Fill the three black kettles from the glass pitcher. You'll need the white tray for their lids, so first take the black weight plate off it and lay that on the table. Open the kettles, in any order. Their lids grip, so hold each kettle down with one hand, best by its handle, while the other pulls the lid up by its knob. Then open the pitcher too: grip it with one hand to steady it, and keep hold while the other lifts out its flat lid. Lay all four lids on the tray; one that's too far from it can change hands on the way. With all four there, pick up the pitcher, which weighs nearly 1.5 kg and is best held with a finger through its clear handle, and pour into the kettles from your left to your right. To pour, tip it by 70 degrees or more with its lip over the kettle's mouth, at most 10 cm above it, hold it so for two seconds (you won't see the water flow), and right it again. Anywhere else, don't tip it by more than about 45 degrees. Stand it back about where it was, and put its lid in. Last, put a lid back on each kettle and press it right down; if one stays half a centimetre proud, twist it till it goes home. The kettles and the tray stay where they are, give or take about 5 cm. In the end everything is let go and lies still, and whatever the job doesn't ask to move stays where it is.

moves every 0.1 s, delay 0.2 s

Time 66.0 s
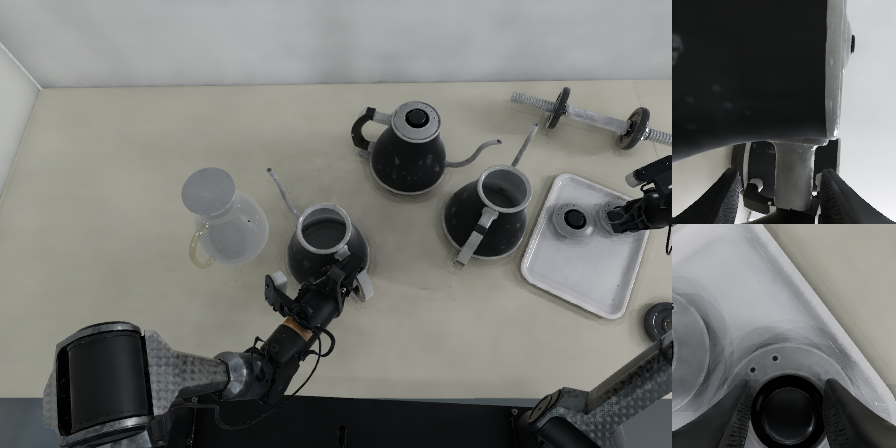C567 R634709342483590539591499542041 L503681308556529578523404519046

R500489499 L500486503503499497500
R501475497 L497485499502499496500
R503461495 L495484495502499496500
R503465496 L495484496503499496500
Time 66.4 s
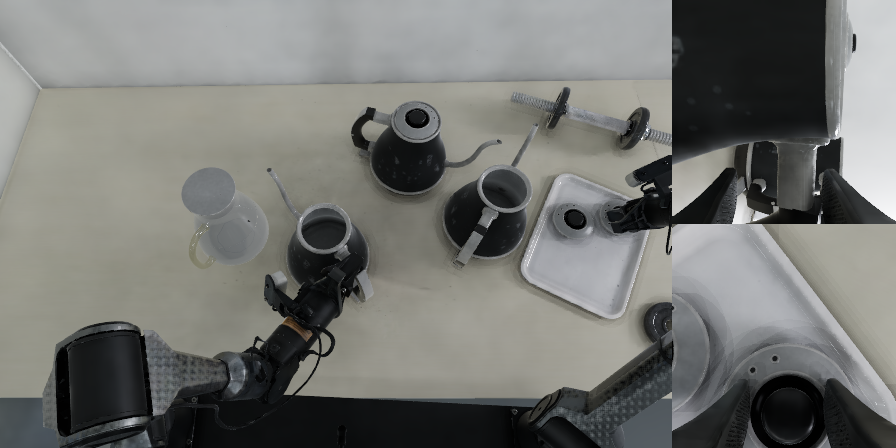C567 R634708342483590539591499542041 L503681308556529578524405518046

R497461499501502499500 L492481488503499495500
R490459500501504499500 L487478480503499495500
R489462501500504499500 L487478481504499495500
R478467504500505500500 L488474486501500495500
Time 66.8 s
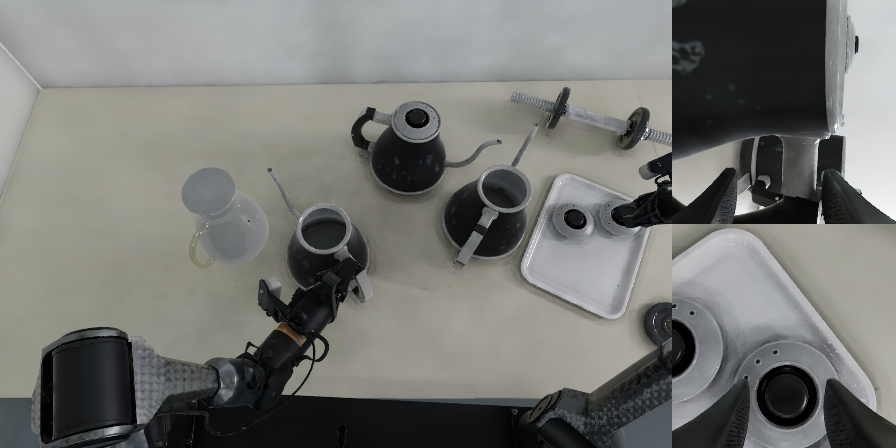C567 R635697341485590541592498539041 L500681303556531577525405520046

R468473508500505501500 L490468489499501494500
R462473511500506501500 L491465488497502495500
R471479509500504500500 L494473491498502496500
R472480509501505499500 L499469502497502496500
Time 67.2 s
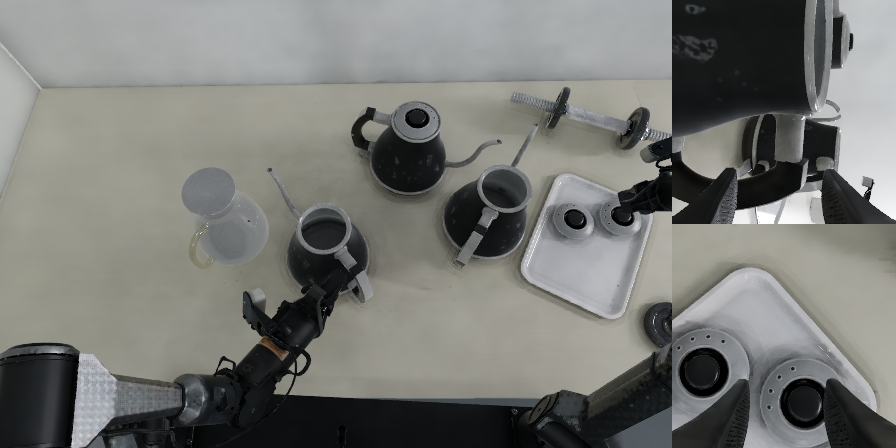C567 R625687344486590541594500533041 L495675297557534575524406524046

R470480510502506498500 L505460512495503495500
R465477512502507498500 L509450518494504494500
R472480511502505499500 L508456515497503495500
R472481511502504499500 L507462522497502496500
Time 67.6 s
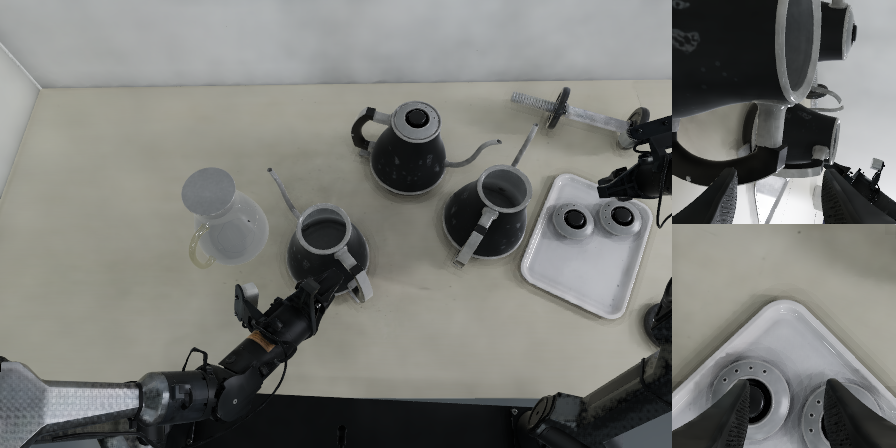C567 R616683347488590542596500528041 L496669298561540569525408531046

R470481511502505499500 L505465531497502496500
R466479512503506499500 L506461539496502495500
R472482510503505499500 L505466530499502496500
R472482510503505499500 L505472532500502497500
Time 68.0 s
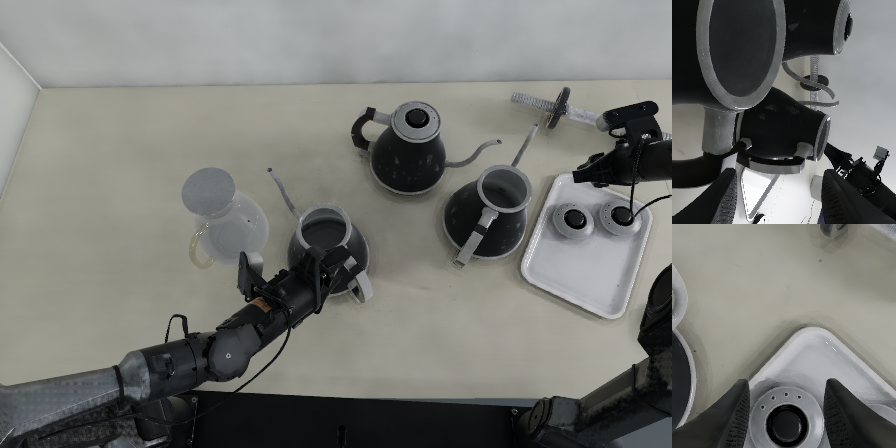C567 R606679351490590543597500523041 L499661306564545563525411538046

R469481510503505499500 L503477538499501497500
R464479512504506499500 L503477545498502497500
R471481510504504499500 L502478536500502497500
R472480511505505499500 L502480536501503497500
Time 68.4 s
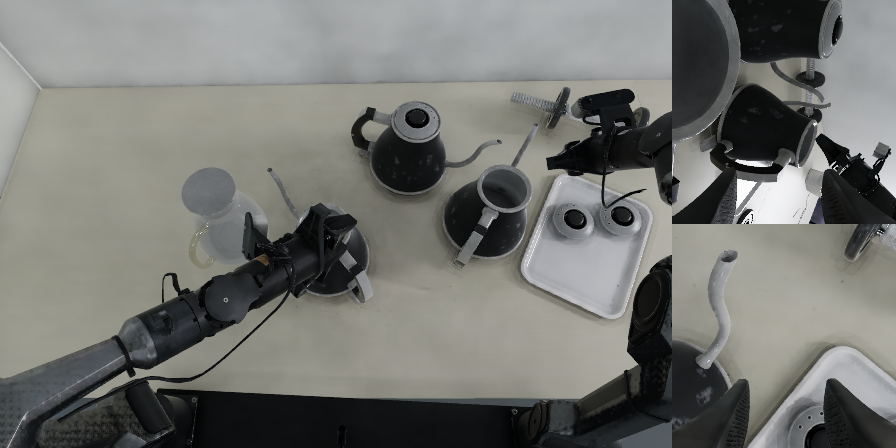C567 R595675354492589544598500518041 L501657316566548557526413542046

R470478512505505498500 L501482540500502496500
R464475515506506498500 L501481546500502496500
R471477513506504499500 L500482536501501496500
R471477513507505499500 L499484536502501496500
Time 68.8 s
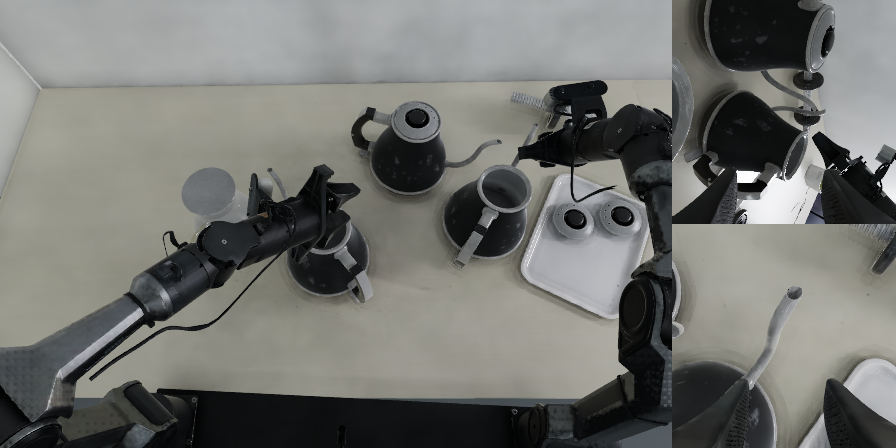C567 R584673356494589545599500513041 L503656328570549552527415545046

R469476513507505499500 L498487540502502496500
R463475515507506499500 L499487547501502496500
R470477513507504500500 L498486538502501496500
R470480512506505500500 L499490536502501496500
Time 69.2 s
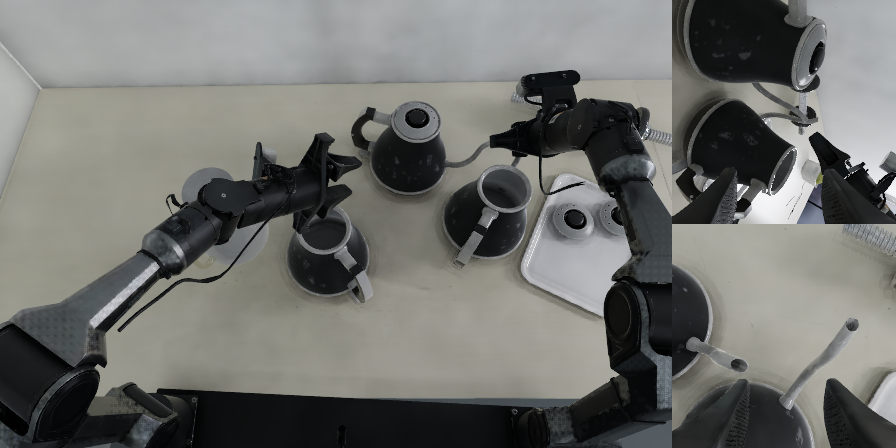C567 R573669360497588548600499508041 L504657339573549547526415546046

R468483512506505500500 L499494538502502496500
R462483513506506500500 L500496545501502495500
R469487510505504500500 L499493536502501495500
R469488509505505500500 L500497534502501494500
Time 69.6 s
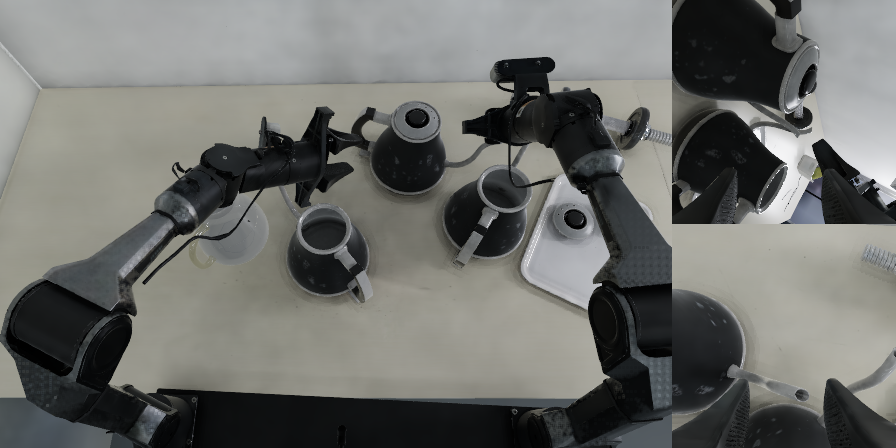C567 R561664364499585553600499503041 L505660352577548542526416548046

R467488509505506499500 L501502535503501494500
R462487510505507500500 L502506540502501493500
R470489507504505500500 L500502532503500495500
R473490506504505500500 L500501528503500495500
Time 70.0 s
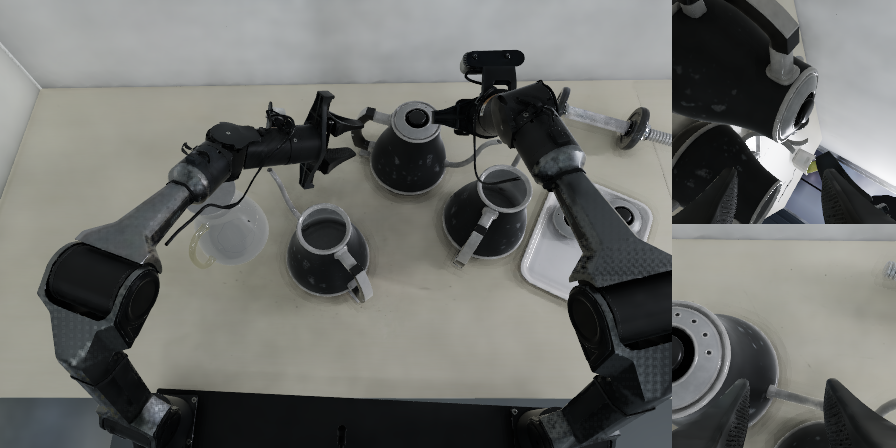C567 R551662366502583556600499498041 L506665360581545538523416549046

R476490506504505499500 L501499526503500495500
R476490506504505499500 L501499526503500495500
R478490505504504499500 L500498523503499495500
R482491504504503500500 L499496520504499496500
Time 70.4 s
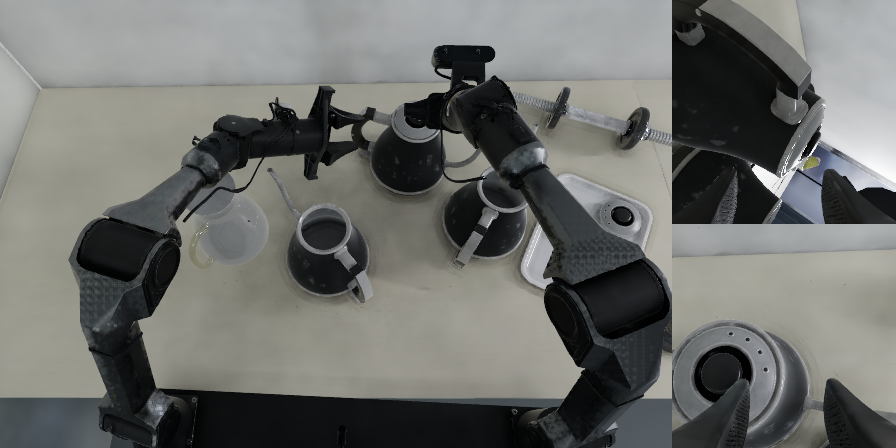C567 R542661368504581559600499493041 L507672367584542535521416550046

R487492503503503500500 L499492518504498496500
R489492503503502499500 L499490516504498497500
R491492503503502499500 L498489515504498497500
R492492503503502499500 L498489514504498497500
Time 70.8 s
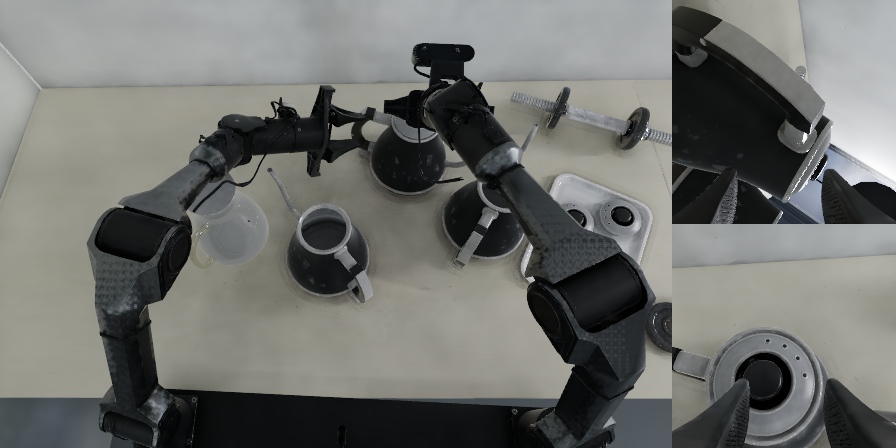C567 R536661369506579560600500491041 L508676371586539534519416551046

R491492502503502499500 L498489514504498497500
R492492502503502499500 L498489514504498498500
R494492502502502499500 L498488513504498498500
R497492502 L498486511504498499500
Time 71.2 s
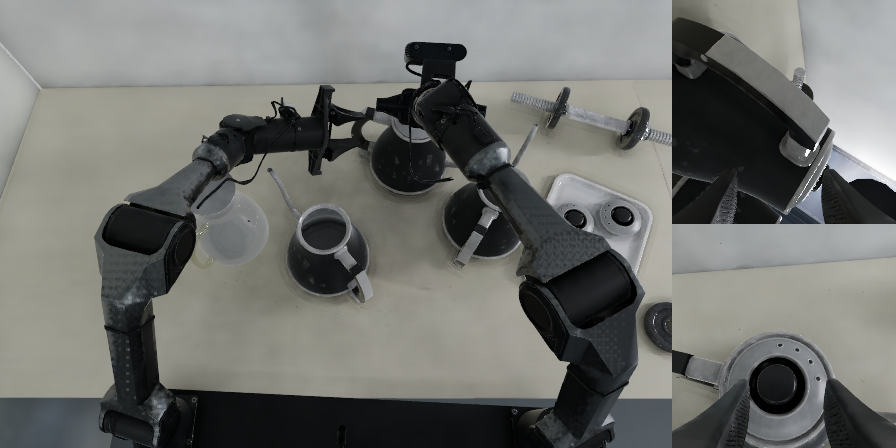C567 R533660370507579561599500489041 L508678372586538533518416551046

R499493502 L498484509504498499500
R500493501 L497483509504497499500
R500493501 L497483508503497499500
R500493501 L497484508503497499500
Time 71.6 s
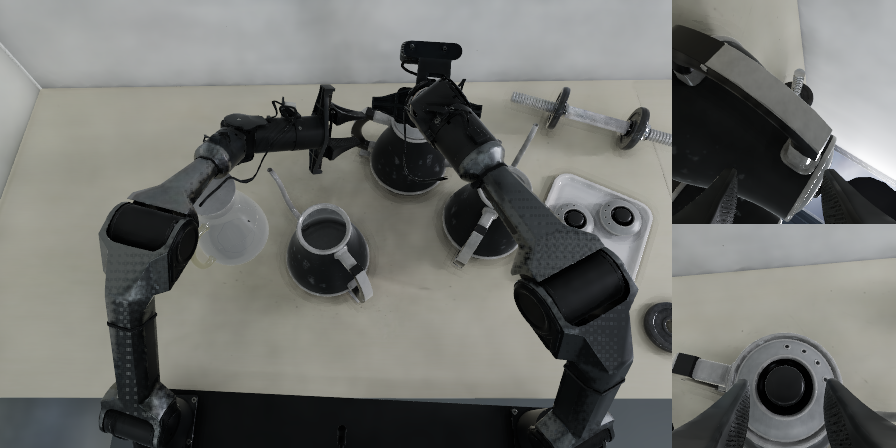C567 R532660370507579561599500488041 L508678373587537533518415550046

R500495501 L497485507503497499500
R500497500 L498488506502498499500
L498491504
L499495503
